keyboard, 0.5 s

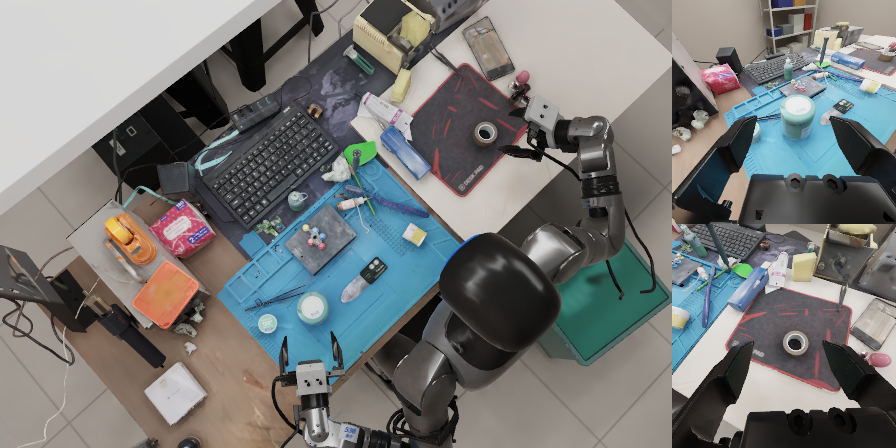R 351 1085 423, -73 63 27, 37 3 93, 75. L -45 1089 13, -11 32 94, 99 3 10, 81. Camera 1201, 0 98 21, 100 0 0

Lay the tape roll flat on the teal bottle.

R> d8 f23 w4 q1 l1 x1 L> a2 r9 s7 l1
